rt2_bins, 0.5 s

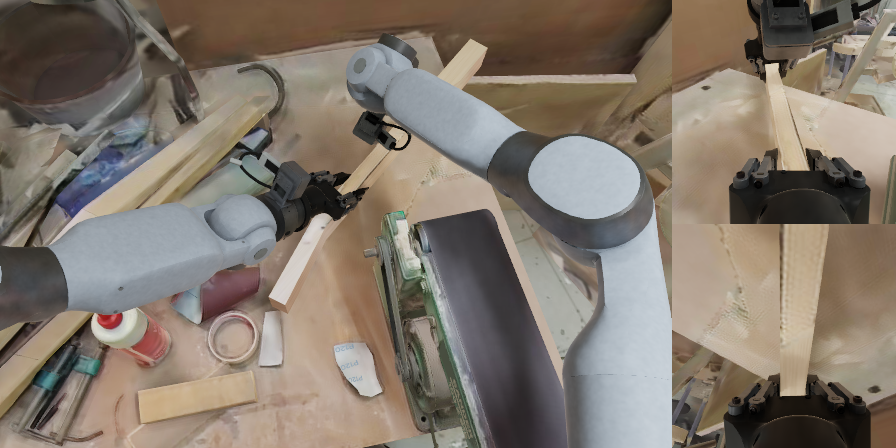R 754 -280 101, 39 -40 -83, 70 71 -1, 29. L 611 -132 107, 47 -69 -55, -83 -56 0, 37. Camera 168 -16 883, 43 -7 -90, -16 -99 0

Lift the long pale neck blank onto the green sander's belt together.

0 127 128 129 129 128 127 255 128 129 129 128 128 128 255
